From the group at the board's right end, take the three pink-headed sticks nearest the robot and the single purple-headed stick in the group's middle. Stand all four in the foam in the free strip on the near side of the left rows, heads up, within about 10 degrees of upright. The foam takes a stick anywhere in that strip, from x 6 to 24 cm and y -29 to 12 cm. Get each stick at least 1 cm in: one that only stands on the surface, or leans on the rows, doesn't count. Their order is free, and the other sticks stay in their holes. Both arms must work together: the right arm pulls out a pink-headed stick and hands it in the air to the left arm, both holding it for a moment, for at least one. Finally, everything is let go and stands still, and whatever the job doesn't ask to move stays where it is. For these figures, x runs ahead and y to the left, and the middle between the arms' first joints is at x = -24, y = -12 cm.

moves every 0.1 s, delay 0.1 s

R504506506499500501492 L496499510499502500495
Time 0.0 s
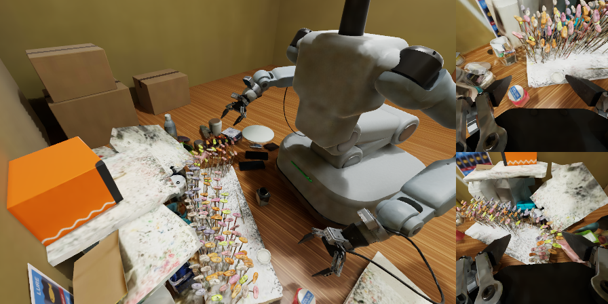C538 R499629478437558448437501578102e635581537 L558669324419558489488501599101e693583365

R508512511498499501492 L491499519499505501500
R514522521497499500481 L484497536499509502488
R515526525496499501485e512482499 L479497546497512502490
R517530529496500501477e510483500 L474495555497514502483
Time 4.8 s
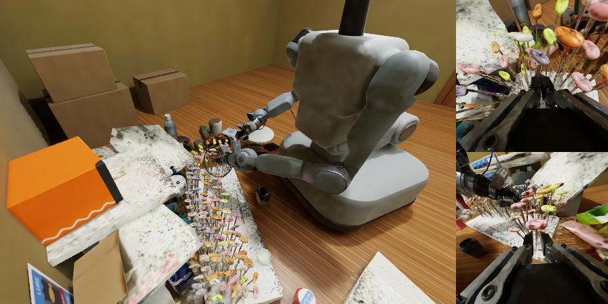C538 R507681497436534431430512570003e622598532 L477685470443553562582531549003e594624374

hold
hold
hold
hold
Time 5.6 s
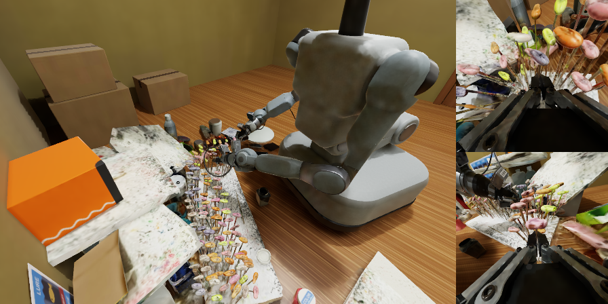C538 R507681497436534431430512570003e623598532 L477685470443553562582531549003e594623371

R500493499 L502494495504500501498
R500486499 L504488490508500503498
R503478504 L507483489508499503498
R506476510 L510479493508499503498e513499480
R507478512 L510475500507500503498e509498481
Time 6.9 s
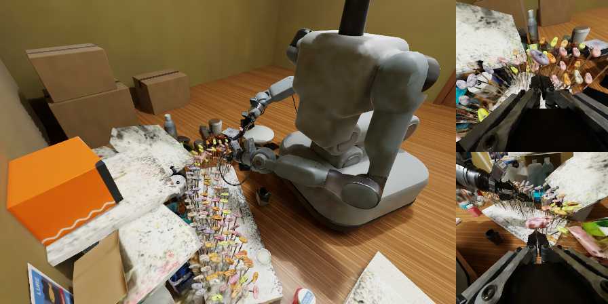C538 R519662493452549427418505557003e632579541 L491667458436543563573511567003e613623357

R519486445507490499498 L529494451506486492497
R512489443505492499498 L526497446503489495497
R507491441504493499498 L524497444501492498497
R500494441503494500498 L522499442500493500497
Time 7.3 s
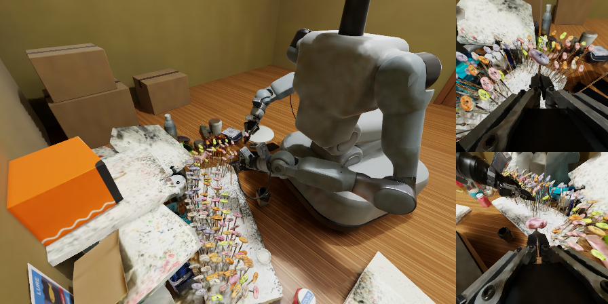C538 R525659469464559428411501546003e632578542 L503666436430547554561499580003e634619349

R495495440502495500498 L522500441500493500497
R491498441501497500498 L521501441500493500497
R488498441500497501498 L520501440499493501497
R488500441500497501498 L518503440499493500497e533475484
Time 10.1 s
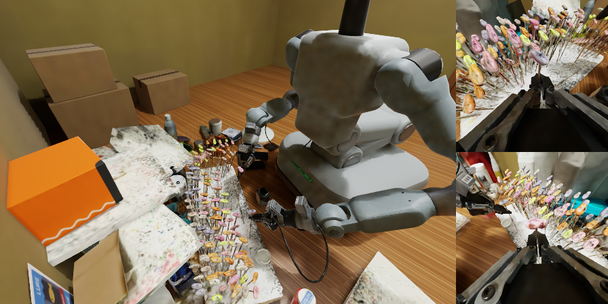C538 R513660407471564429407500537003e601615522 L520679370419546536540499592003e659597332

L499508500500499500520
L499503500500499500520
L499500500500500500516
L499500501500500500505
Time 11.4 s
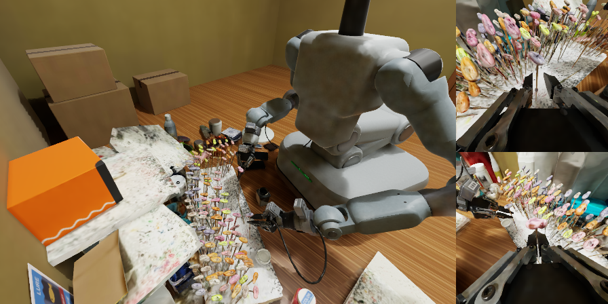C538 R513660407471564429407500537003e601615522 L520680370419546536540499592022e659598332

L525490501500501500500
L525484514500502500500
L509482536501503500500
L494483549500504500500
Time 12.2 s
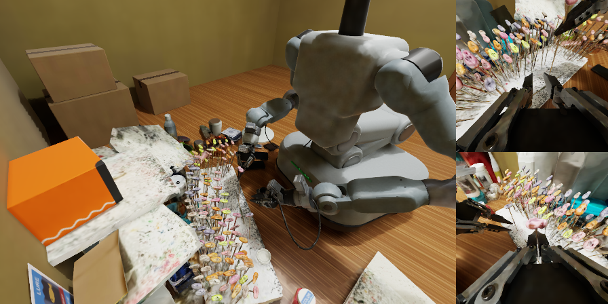C538 R513660407471564429407500537003e601615522 L522670396421546540545500589022e662599337

L488486538
L491489527501502501500
L496495513
L499497504
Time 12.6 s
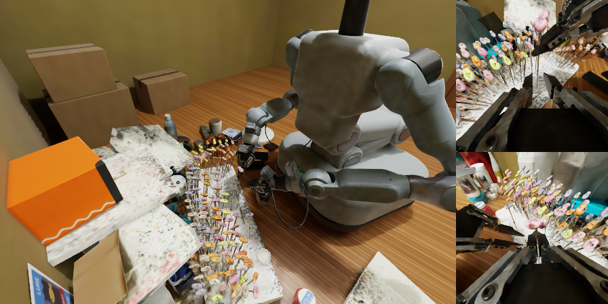C538 R513660407471564429407500537003e601615522 L519666407422545543547499588022e659605342

hold
hold
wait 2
L494504503
L488508506
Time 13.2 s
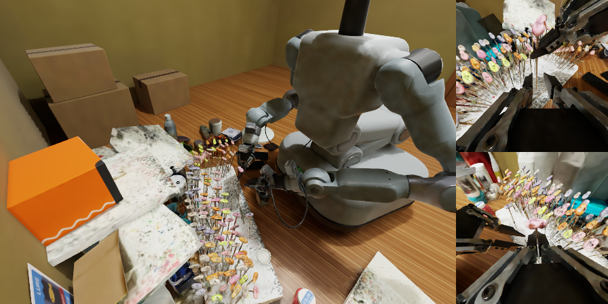C538 R513660407471564429407500537003e601615522 L519666407422545543548499588022e658606342

L483510508
L482512509
L483511508
L485509507
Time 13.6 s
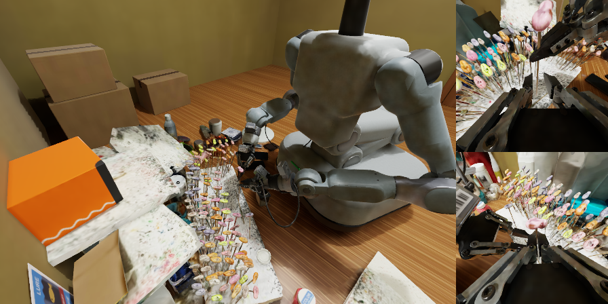C538 R513660407471564429407500537003e601615522 L512670411422545543548499588022e653611346

L491506503500500500478
L496503502500500500478
L499501500500500500486
hold
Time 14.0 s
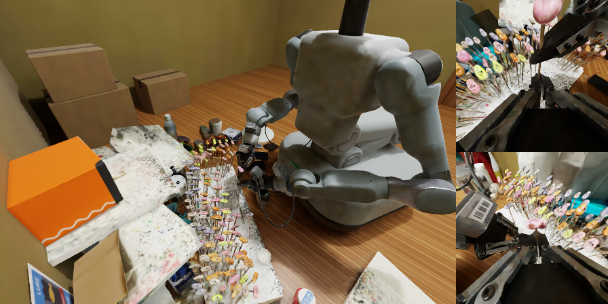C538 R513660407471564429407500537003e601615522 L510672412422545543548499588003e650613347

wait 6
R500500500500499500520
R500500500500499500520
R500500500500499500516
R500500500500500500505
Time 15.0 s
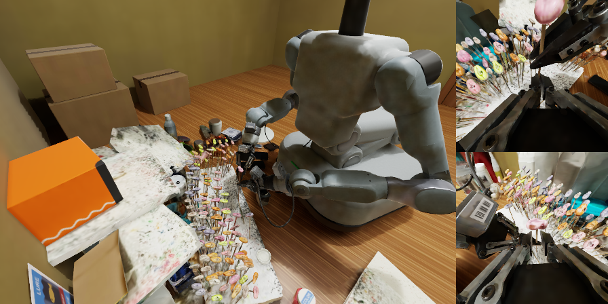C538 R513660407472564429407500537021e601615522 L509672412422545543548499588003e650613347

hold
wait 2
R504496509
R508492518
R513490535500502501500
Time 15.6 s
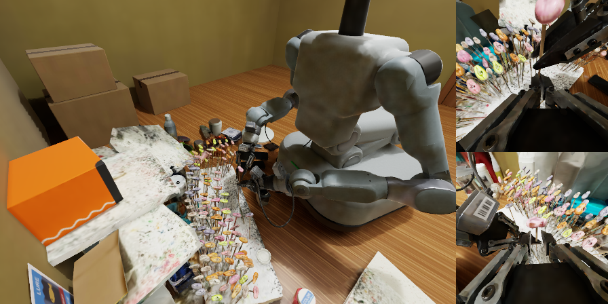C538 R515659410472564429407500537022e605612525 L509672412422545543548499588003e650613347

R516489547499503501500
R516501556498508502500 L501503493500495500498
R514511558497512504500e562452511 L501507485500491500498
R517520559497514503500 L504512479500487499498
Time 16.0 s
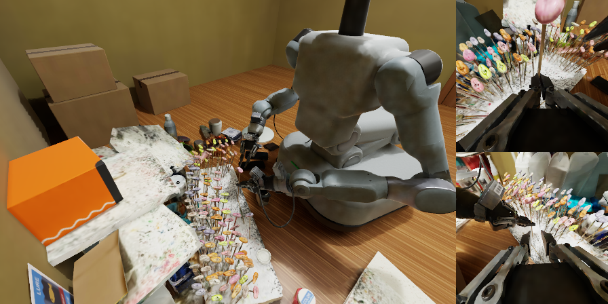C538 R520657429461559429411497545022e621598532 L509672409419545538542499591003e652613350

R516523560497514502500 L504515473500485499498
R516524561497514502500 L505516473500484499498
R516524561497515503500 L505516471500483499498
R514525560496515503500e517469505 L505513477500486499498
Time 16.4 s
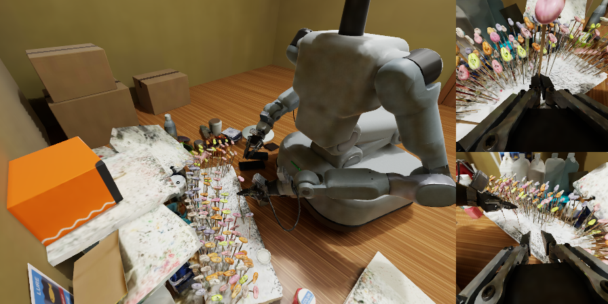C538 R524662448446552433420495560022e637584532 L509676399413545521523499597003e656613355

R512527560496514502500e507478509 L504512482500490499498
R505531558497513502500 L502507490500495500498
R498533556497514503500 L502504496
R487534550496514503500e489517500 L502502499
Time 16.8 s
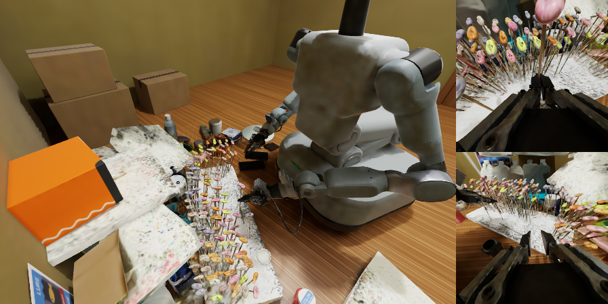C538 R526671470431544442434496575022e641578532 L510679393411545511512499599003e659614360

R481535545496513503500e482523503 L502502499
R484527530498509503500 L502502499
R490521520499506501500 L501501500
R495510509499503500500
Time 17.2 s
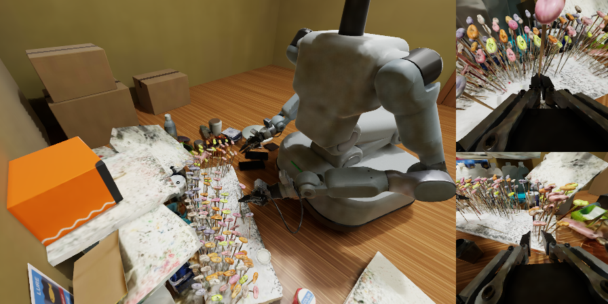C538 R519683487420537453448497585022e637585531 L510680393411545511511499599003e659614360

R498504503
hold
hold
R495504498 L500506500
R490508495 L500513500
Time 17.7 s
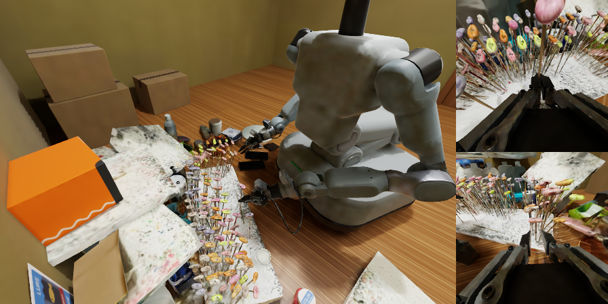C538 R518684487420537453449497586022e635588530 L510681393411545510511499599003e659614361

R484513491 L500517500
R481515489 L499516500
R480513489e481516502 L499515500
R481510489e482514504 L499514500
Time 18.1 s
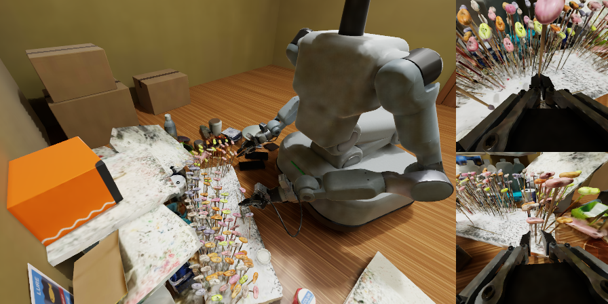C538 R511689484420537453449497586022e631593529 L511687393411545511511499599003e658615362

R486508490 L499509500500500500520
R489507492 L498504500500500500520
R494505496500500500478 L498500500500500500516
R497502498500500500478 L498498500500500500505
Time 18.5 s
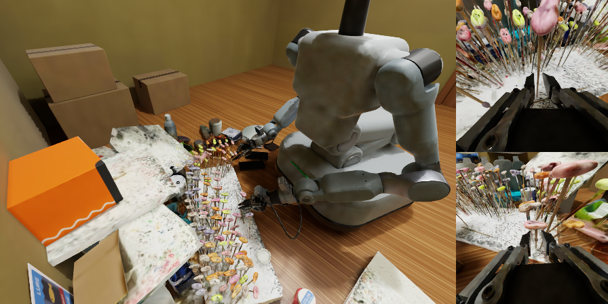C538 R507692481420537453449497586014e627597529 L511690393412545510511499599021e657616362

R500501499500500500487e496499505 L498498500
Re497499505 L498498500
L498499500
hold
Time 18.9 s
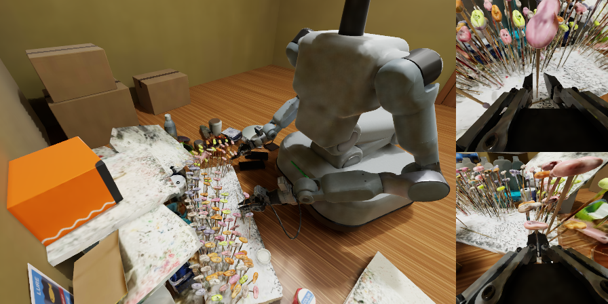C538 R506692481420537453449497586003e626597530 L510689393412546510511499599022e657616362

hold
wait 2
R500494500 L507496499
R500487499 L514491498
R504478501 L525486497
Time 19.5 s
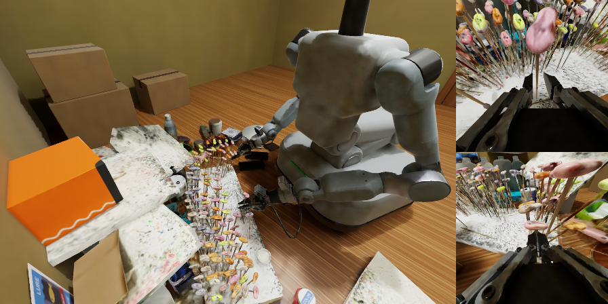C538 R506691481420537453449497586003e626596531 L511688393411545511511499599022e658615362

R507474505 L531483497
R507475506 L534481497
R505477505 L533480497
R506478503500500500498 L532480497
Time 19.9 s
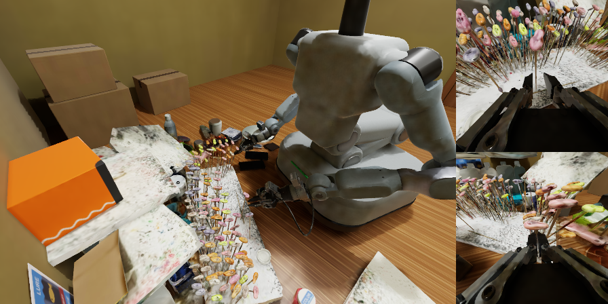C538 R510681482420537453448498586003e631589534 L524680391412545510511499599022e669606357

R507479502501499499498 L532480497
R515485492505494493498e503473519 L526485498
R522490483509490487498 L520489498
R520491466509488487498 L510494499
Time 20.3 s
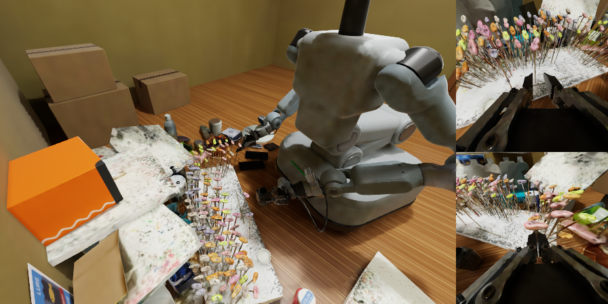C538 R516678479429550451442498581003e632582539 L534674390411545510511499599022e676599354

R514492455508489488498 L504498499
R503494445505492492498
R492493441502495496498
R487496440
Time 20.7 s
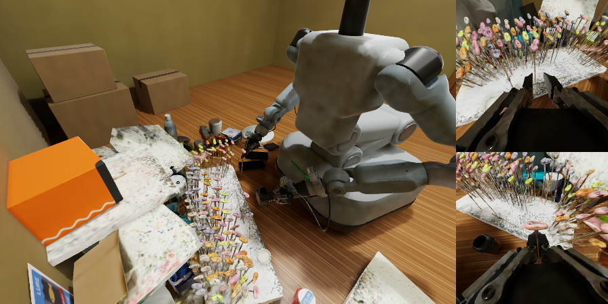C538 R520678461443565449433499574003e627583541 L535674390411545510511499599022e677597353

R484497440
R484500441
R484500442
R485502444
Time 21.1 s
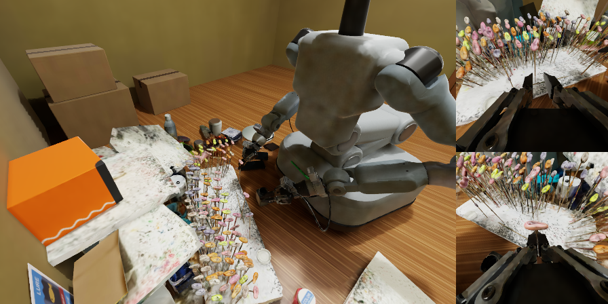C538 R515679441443564449433499574003e623597533 L535674390412545510511499599022e678597353

R485502443
R485502446
R486502449
R489502462e474521484
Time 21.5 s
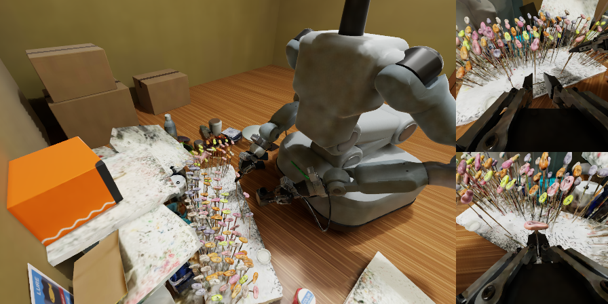C538 R509680420443564448433499574003e616610520 L535674390412545510511499599022e678597353

R492501473e475514494
R496501488
R498500495
hold
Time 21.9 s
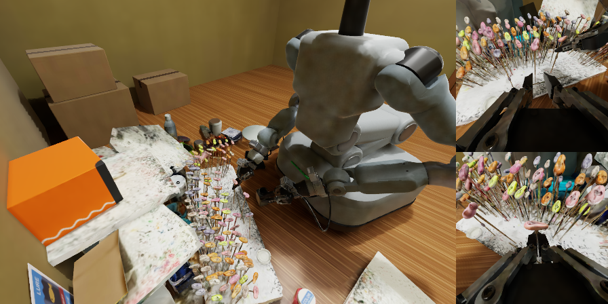C538 R507681411443564448432500574003e609615516 L535674390412545510511499599022e678597353

hold
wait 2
R499505500
R500511500
R500516500
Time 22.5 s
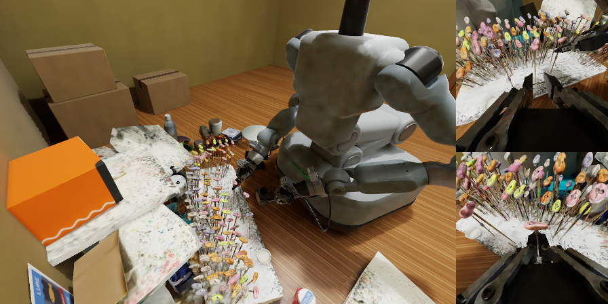C538 R506682411443563448433500574003e609616516 L535674390412545510511499599022e678597353

R501517500e486502507
R500516500e483502509
R501515501
R502510500501499500520
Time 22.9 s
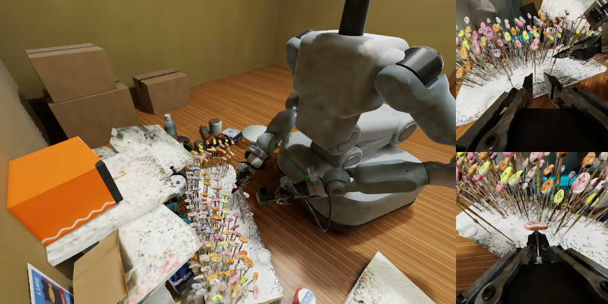C538 R506689411443563448433500574003e605616517 L535674390412545510511499599022e678597353

R501505500501499500520
R500502500500500500516
R500501501500500500505e494500505
Re494500505
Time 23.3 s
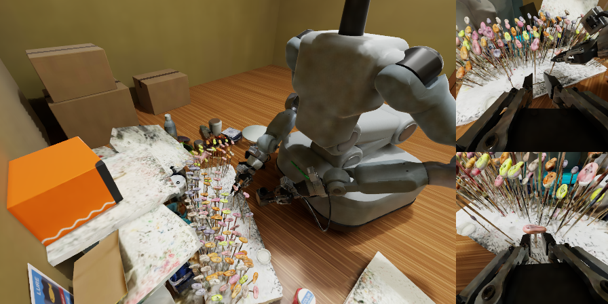C538 R507690411443564448433500574022e604617518 L535674390412545510511499599022e678597353

hold
hold
hold
hold
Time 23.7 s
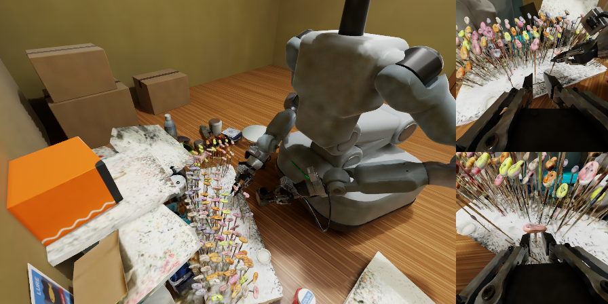C538 R506690411443564448432500574022e604616520 L535674390412545510511499599022e678597353

hold
R506496506
R512492512
R522488523
R526484532499501500500
R523483543498501502500
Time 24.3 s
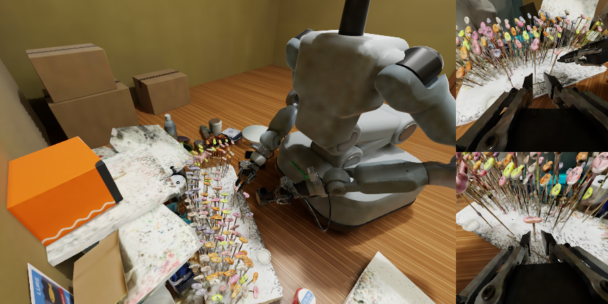C538 R513686419443563448433500574022e608609527 L535674390412545510511499599022e678597353

R517484549496502503500
R513486553496502503500
R514487552497502503500
R513487552497502503500
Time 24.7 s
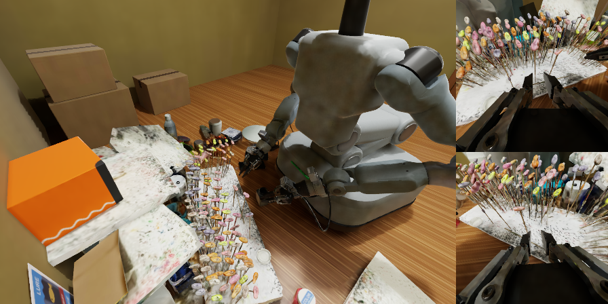C538 R519679439438556446435501576022e615594541 L535674390412545510511499599022e678597353

R514488552497502502500
R512488553497502503500
R511488553496502503500
R507493555497502503500
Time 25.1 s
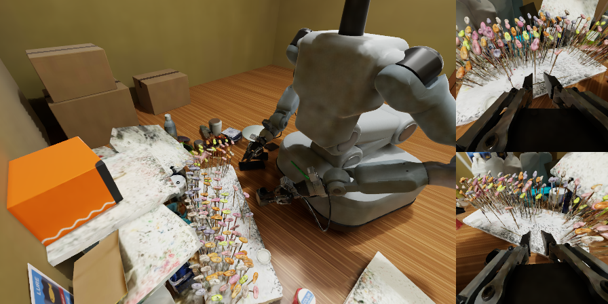C538 R523672458433549444437503578022e618578551 L535674390412545510511499599022e678597353

R503495557498503503500e506469511
R496498557497503503500e503478508
R490500556497502503500
R485503553498502503500
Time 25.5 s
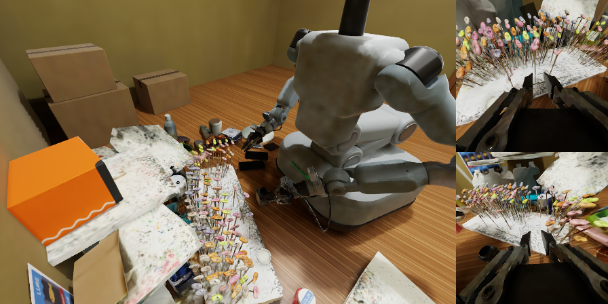C538 R522669477429542443439505579022e619568555 L535674390412545510511499599022e678597353

R483503549498502503500e500500500
R487503537498502502500e507505495
R489502528
R494501513
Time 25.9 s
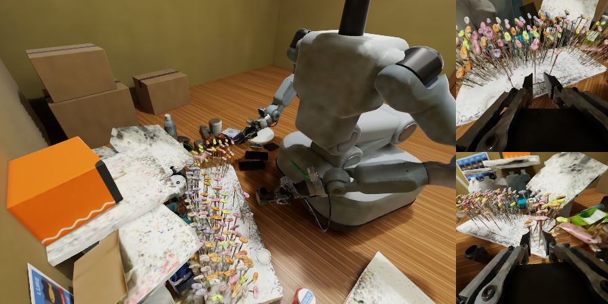C538 R516670494426537444442506581022e619567556 L535674390412545510511499599022e678597353

R498501505e503503497
Re505504496
hold
hold
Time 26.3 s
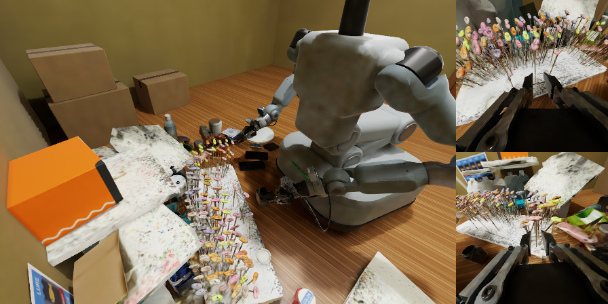C538 R516670495426537444441506581022e619568555 L535674390412545510511499599022e678597353

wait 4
R495505496
R490509493
R485513488e501526488
R482515486e501530485
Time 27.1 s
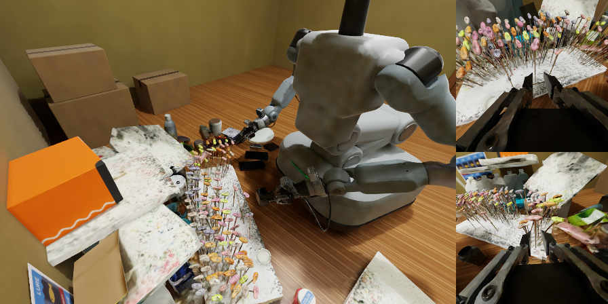C538 R512674493427538444441506581022e618573553 L535674390412545510511499599022e678597353

R480512486
R481509487
R486508489
R488506490e498516491
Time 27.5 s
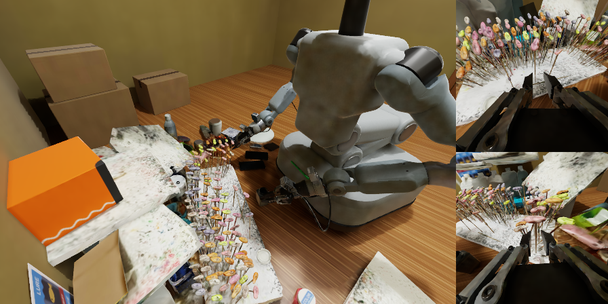C538 R505678488426538444441506581022e617581550 L535674390412545510511499599022e678597353

R494504494500500500478e501511492
R497501498499500501478
R499500501500500501487
hold
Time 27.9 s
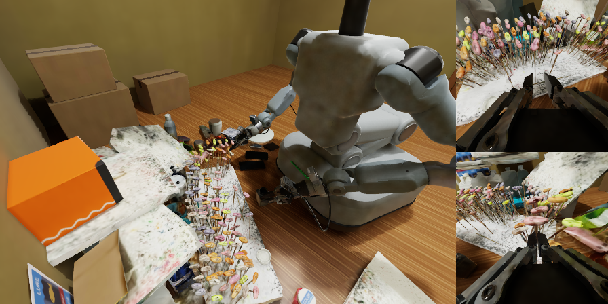C538 R503679486426537444441505581003e617584548 L535674390412545510511499599022e678597353

hold
hold
R499493499
R499486499
R501478501
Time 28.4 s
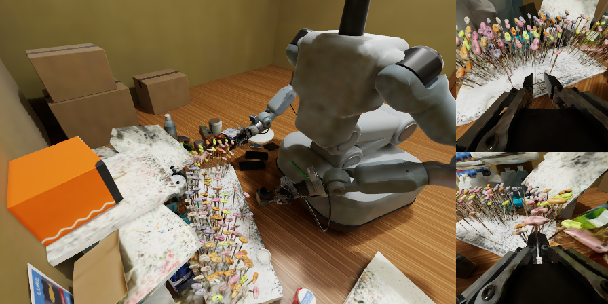C538 R503677486426537444442505581003e618583548 L535674390412545510511499599022e678597353

R503474504
R504475504
R504478503
R505480502
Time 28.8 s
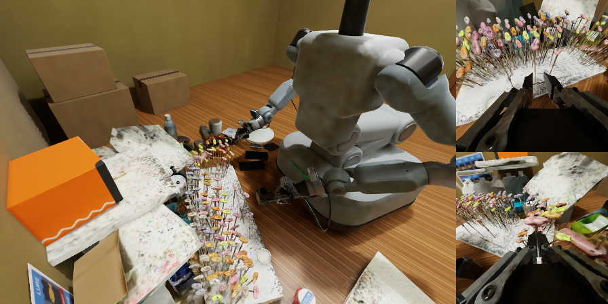C538 R504667488426537444442505581003e620575551 L535674390412545510511499599022e678597353

R506480501501499499498
R521486491505497496498
R534491481509495494498e516471502
R534495463508495494498e516483496
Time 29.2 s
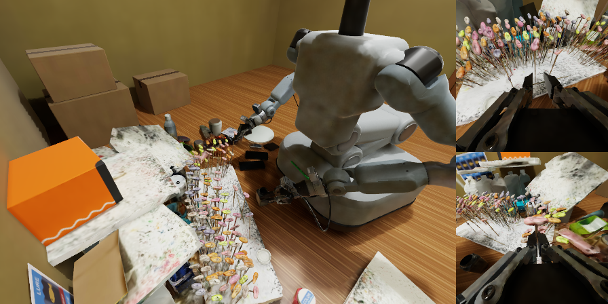C538 R510663487429543445440503580003e623569553 L535674390412545510511499599022e678597353

R524495452506496496498
R512496443503496497498
R501497441502497498498
R488498442
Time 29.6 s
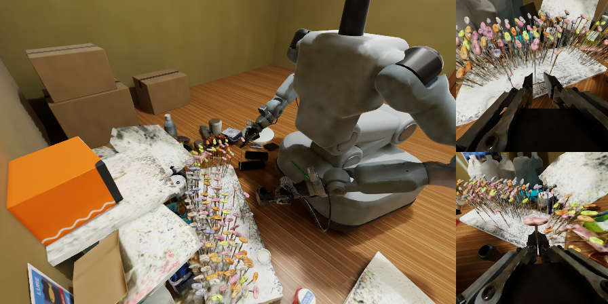C538 R518664469435554446436499577003e626569551 L535674390412545510511499599022e678597353

R481500442499499500498
R474503446
R471503447
R472505452e482550470
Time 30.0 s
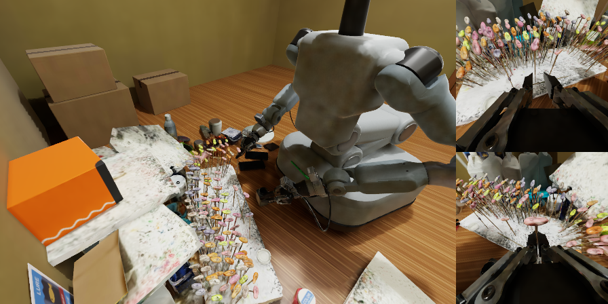C538 R509666446436555446435499576003e619589542 L535674390412545510511499599022e678597353

R474505454e482545468
R480504465
R485502475
R493502489
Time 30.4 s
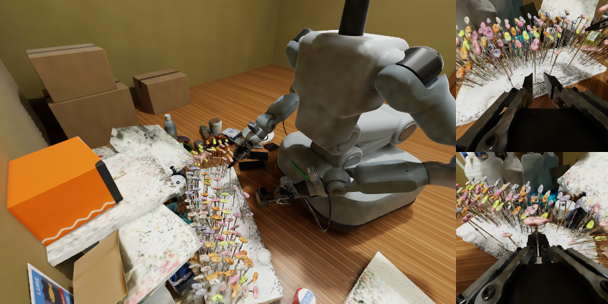C538 R500668432436554446435499576003e613603534 L535674390412545510511499599022e678597353

R498501495
hold
hold
hold
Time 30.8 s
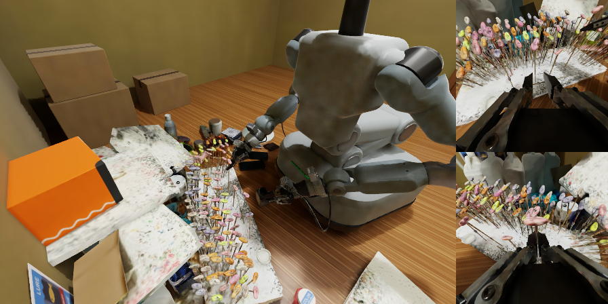C538 R500668431436554445435499576003e612605532 L535674390412545510511499599022e678597353

hold
R500506500
R500512500
R501516500
R501517499
R501516499
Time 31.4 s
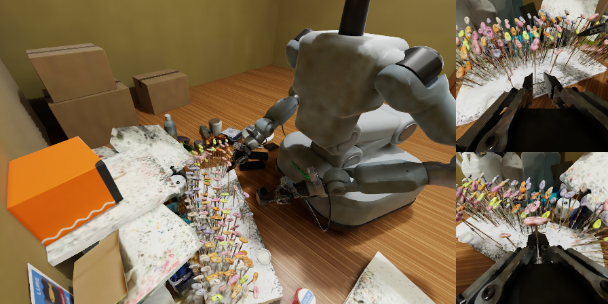C538 R500673431436554446435499576003e612606531 L535674390412545510511499599022e678597353

R501515500
R500509500500500500520
R500505500500500500520
R500501500500500500516
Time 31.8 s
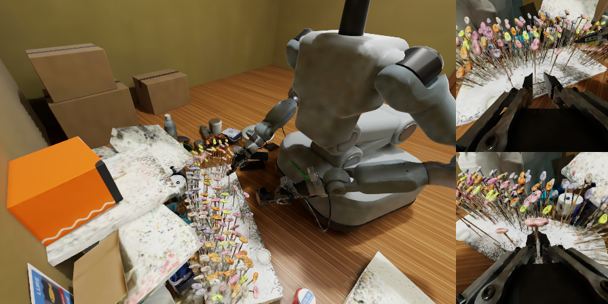C538 R500677431436554446435499576012e611606530 L535674390412545510511499599022e678597353

R500500500500500500505
hold
hold
hold
